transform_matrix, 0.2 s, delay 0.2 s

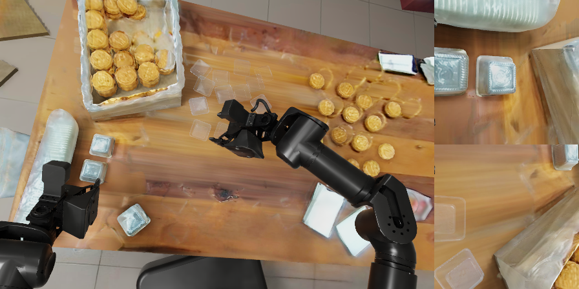R 639 -199 105, 40 48 -78, 77 -64 0, 78. L 625 223 104, 49 -30 -82, -52 -85 1, 82. Camera 481 37 948, 12 -25 -96, -37 -91 19
right matrix: 0.502 0.767 0.401 0.639 0.598 -0.642 0.480 -0.199 0.625 -0.002 -0.780 0.105; gripper: 0.078
left matrix: 0.700 -0.520 0.489 0.625 -0.422 -0.854 -0.304 0.223 0.576 0.007 -0.817 0.104; gripper: 0.082

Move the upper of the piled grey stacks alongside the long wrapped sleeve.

right matrix: 0.501 0.767 0.402 0.638 0.598 -0.642 0.481 -0.199 0.626 -0.001 -0.780 0.104; gripper: 0.079
left matrix: 0.588 -0.737 0.332 0.553 -0.665 -0.675 -0.321 0.167 0.461 -0.032 -0.887 0.106
